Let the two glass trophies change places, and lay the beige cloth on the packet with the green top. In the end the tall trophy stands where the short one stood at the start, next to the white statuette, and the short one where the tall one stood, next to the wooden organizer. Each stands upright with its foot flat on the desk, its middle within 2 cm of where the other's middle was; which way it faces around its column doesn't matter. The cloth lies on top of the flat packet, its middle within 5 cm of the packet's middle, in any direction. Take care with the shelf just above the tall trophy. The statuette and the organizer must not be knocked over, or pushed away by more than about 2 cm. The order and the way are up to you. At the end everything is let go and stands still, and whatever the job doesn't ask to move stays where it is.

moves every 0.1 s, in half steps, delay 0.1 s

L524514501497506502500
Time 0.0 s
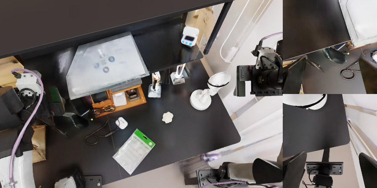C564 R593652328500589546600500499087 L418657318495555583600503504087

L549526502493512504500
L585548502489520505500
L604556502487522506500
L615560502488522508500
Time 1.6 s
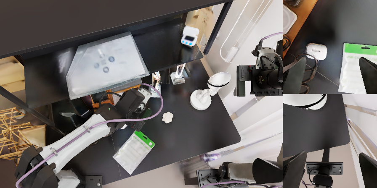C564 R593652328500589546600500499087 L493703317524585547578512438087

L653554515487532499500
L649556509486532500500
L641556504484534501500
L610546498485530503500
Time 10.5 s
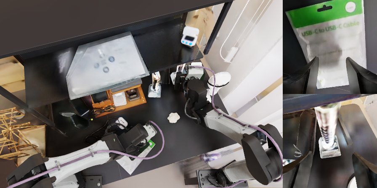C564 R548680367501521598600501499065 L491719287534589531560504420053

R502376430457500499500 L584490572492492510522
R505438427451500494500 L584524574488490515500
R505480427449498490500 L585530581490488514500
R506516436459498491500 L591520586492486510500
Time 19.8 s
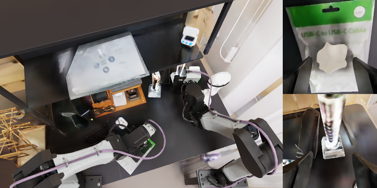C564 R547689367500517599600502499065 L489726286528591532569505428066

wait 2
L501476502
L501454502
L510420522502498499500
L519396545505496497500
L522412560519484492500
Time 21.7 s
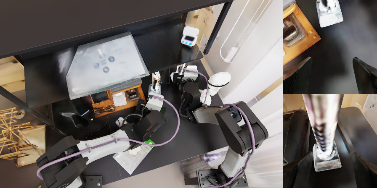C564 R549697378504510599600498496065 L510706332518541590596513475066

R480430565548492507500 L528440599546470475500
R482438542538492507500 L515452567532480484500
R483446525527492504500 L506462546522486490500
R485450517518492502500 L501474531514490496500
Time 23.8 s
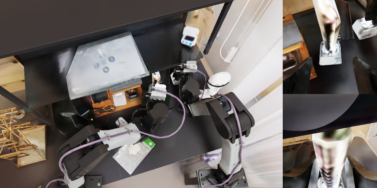C564 R546688388500487599600502500039 L515697348507516598600505492066

R499482503505502504490
R498462504510502505490
R497438507517502508490
R495416508521502510490
R498414489521502510490
R501412468521502510490
R499408436521502510490
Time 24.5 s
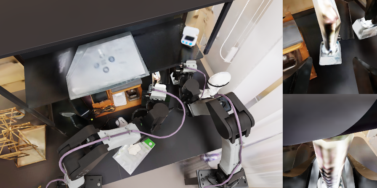C564 R546688388500487599600501500039 L515697348507516598600505492066

R495406408519502511490
R491402382520502513490
R488398372523502514490
R502384367524504515490
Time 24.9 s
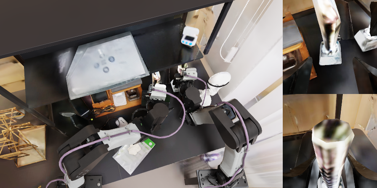C564 R544688374499491600600500501039 L515697348507516598600505492066

R519372371528506518490
R536360375529508519490
R545354378530510521490
R555364386529508522490 L498502518509500499500
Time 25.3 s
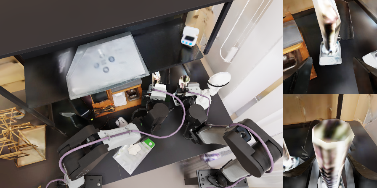C564 R545682354497492600600498503039 L515697348507516598600505492066

R561384392525508520490 L495500537521500499500
R571410407520506516490 L494496561533500495500
R573432417515506512490 L491488575542500494500
R573446432511504510490 L497474576548502493500
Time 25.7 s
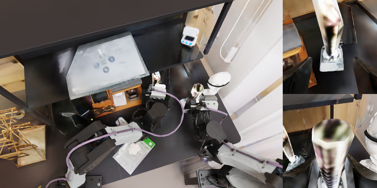C564 R554670337500485599600503500039 L515701353505510599600506494066

R571452440510502508490 L506460572549506492500
R566458448512500507490 L515442564550508489500
R563464454512498507490 L518434557547508488500
R549472459510494505490 L512440537537506491500
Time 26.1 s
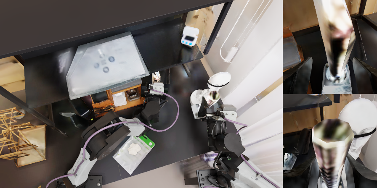C564 R566665327504483598600504496039 L514703365505493600600506496066

R539472461509490503490 L509452518524506494500
R516472473509488506490 L505460504517506496500
R496472483510488508490 L506468501512506497500
R485466491514488510490 L506474501511506498500
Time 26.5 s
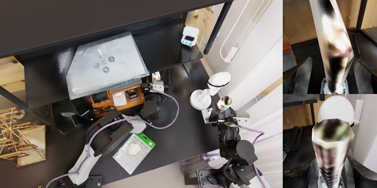C564 R575666323506484599600501494039 L515699369505483598600503496066

R486456493518488512490 L505478504509506499500
R491444494521492515490 L504484502507504500500
R491440494523492516490 L502490503
R493442493523494516490 L501494502
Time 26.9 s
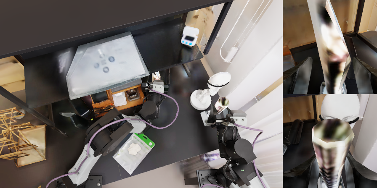C564 R573669323503488599600500497039 L516697369507480598600503494066

R498444494521496515490
R501446494520500513490
R504448495519500511490 L498504501
R503456498517500508490 L498504501
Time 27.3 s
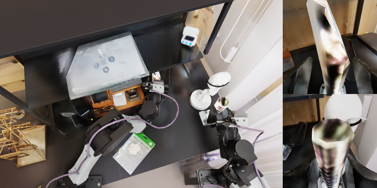C564 R572667322501485599600502500039 L516696369507478597600503493066

R505464497514502507490 L498504501
R501472497510500505490 L500504500
R502482499507500503490
R504490500
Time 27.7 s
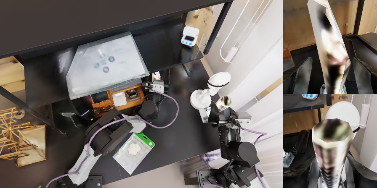C564 R572663322501479598600506500039 L516696369507478597600503494066

R503496501
hold
hold
hold
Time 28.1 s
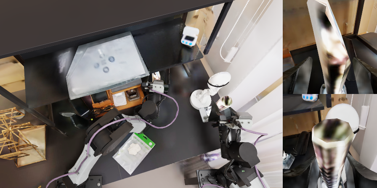C564 R573662322502478598600506500039 L516696369507478597600503494066

hold
hold
hold
R500504500
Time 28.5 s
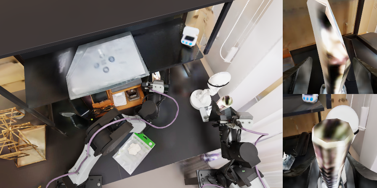C564 R573661322501478598600507500039 L516696369507478597600503494066

R500504500
L502502499498500501460
R500504500 L504502500498500501460
R500504500 L504502500498500501460
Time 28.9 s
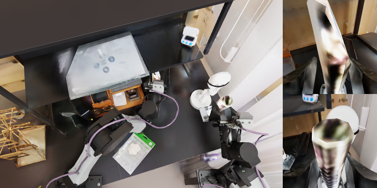C564 R573661322501478597600507500039 L516696369507478597600503493045

R500504500 L502502499497498499462
R500504500 L502502499499498498461
R500504500 L502502499499498498461
R500504500 L500486500501498494490
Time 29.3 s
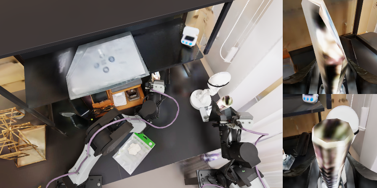C564 R573661322501478597600507500039 L516696369508478597600504493040

R500504500 L501468502506498491490
R500504500 L503448501508498487490
R500504500 L504428500512500482490
R500504500 L514432481512500482490
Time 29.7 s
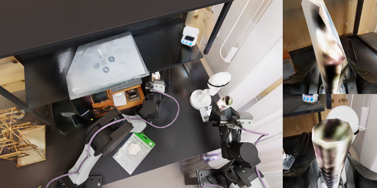C564 R573661322501478597600507500039 L516696370507479597600504493040

L523432466512500482490
L532434453512500482490
L540434441512500482490
L546430435512502482490
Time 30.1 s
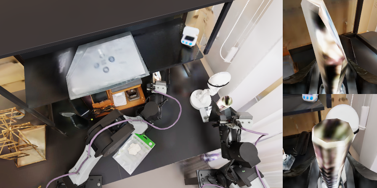C564 R573662322501478598600506500039 L518696367506479598600504495040

L543426434512502482490
L551420446512502482490
L559412459512500482490
L582410483512500482490
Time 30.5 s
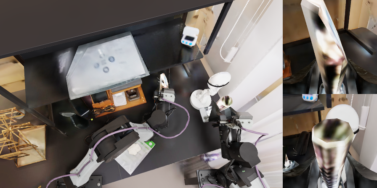C564 R573662322501478598600506500039 L526696358507481598600505494040

L600410504513500480490
L591414520515502479490
L571420528516502480490
L548426538516502480490
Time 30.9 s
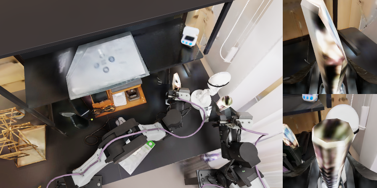C564 R573662322501478598600506500039 L541696359507481598600505494039

L540430543516502480490
L528428551514502481490
L516428558514502481490
L508428564515504483490
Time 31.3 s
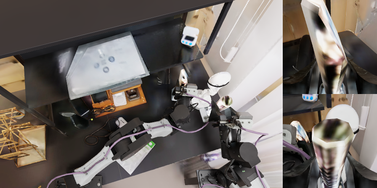C564 R573662322501478598600506500039 L548696365505480598600504496039

L507428567515506483490
L509426566515508483490
L512426563514508484490
L514426562514510484490
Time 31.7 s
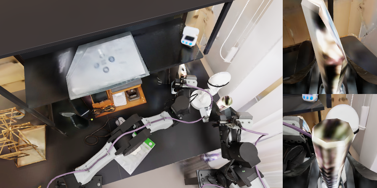C564 R573662322501478598600506500039 L548696376503479598600504498039

L516426561514510484490
L515424557515510483490
L515424552515510483490
L512454533510510489490
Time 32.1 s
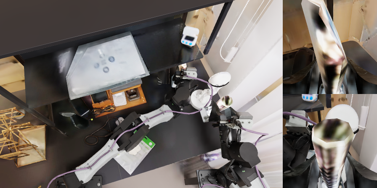C564 R573662322501479598600506500039 L549696385503479598600504498039

L509484518504510495490
L509502506502510499490
L509520503498508501490
L508520505498508501490
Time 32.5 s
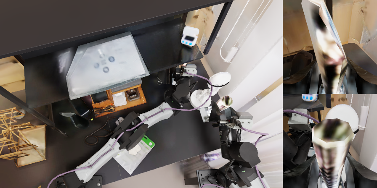C564 R573662322501479598600506500039 L549696388503479598600504497039

L508520505498508501490
L508518505498508501490
L508520505498508501490
L509520503498508501490
L507518503498508501490
L506518501
L504518500
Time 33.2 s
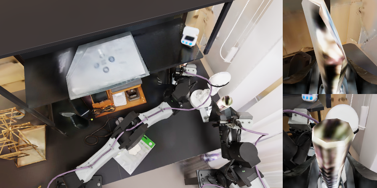C564 R573662322501479598600506500039 L550696389506478597600504495039

L501518497
L501518497
L499518498
L499518498
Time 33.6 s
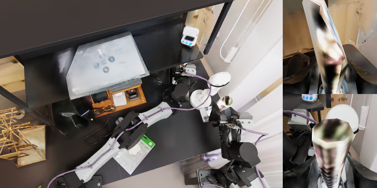C564 R573662322501479598600506500039 L551696389508477597600503493039

L499518498
L499496498500498500526
L498474501504500495526
L496476479502498496524
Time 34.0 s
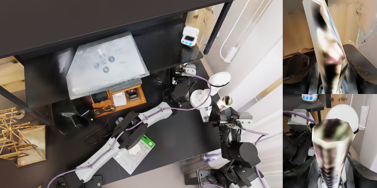C564 R573662322501479598600506500039 L551697389508478597600503492052

L493468457
L488448412507496496500
L486382378514494484500
R483506506497500499490 L468326359520494475500
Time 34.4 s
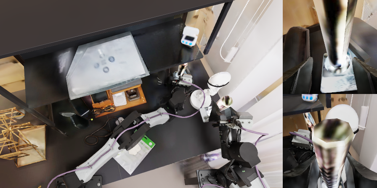C564 R573662322501479598600506500039 L547715381511489599599512490064

R468514513496500498490 L444324358519492474500
R454516518496500498490 L397332385508488476500
R452516522496502498490 L370344413498486475500
R459510522499506498490 L353352431493484474500
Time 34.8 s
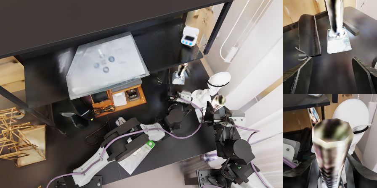C564 R567665324499483599600504502039 L539709357515494599598515486064

R464502521503508501490 L354368437489486476500
R459498522504508502490 L353394438485488484500
R454498525504506502490 L353416438481488489500
R448494526505506504490 L353426435478490492500
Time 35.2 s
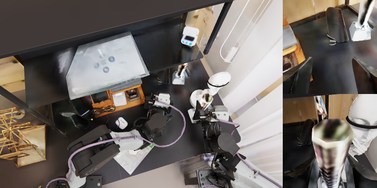C564 R558671328499489599600499501039 L516698344511504599599509488064

R447496529505506504490 L357430433478492495500
R443502530505504504490 L357436430476494496500
R444510531507504503490 L358444428476496499500
R434518538507504503490 L361454425475498502500
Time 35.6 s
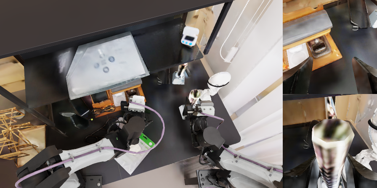C564 R548672333500489599600499500039 L492691332508518598600505491064

R422524546 L363464424474498505500
R412528555 L388474437477500505500
R407528558 L409482447481500508500
R416532569 L447488465488502508500
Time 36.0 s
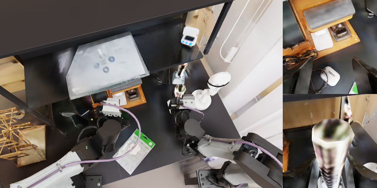C564 R533677344502487599600501498039 L471686321506531595600503493064

R425538575 L470486479494502506500
R441538574 L485478491
R452538569497498495490 L487466499506500498500
R462534567496496493490 L489458502511498495500
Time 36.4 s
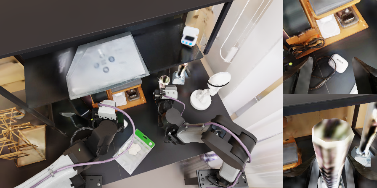C564 R521679355503485599600504498039 L469690317507539592599506490064

R461536568495496492490 L491454504514498496500
R462548556492492488490 L493456504514498496500
R463544550492490488490 L494464506511498498500
R477558527491490487490 L497474507507498500500
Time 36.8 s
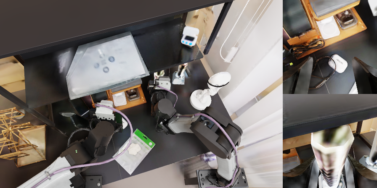C564 R516679365506482598600507495039 L468688317508537593599504490064

R483568514489490486490 L497478507506498501500
R491582504485490481490 L497480507506498501500
R496584500483492480490 L499482506
R499576498484492482490 L499488503
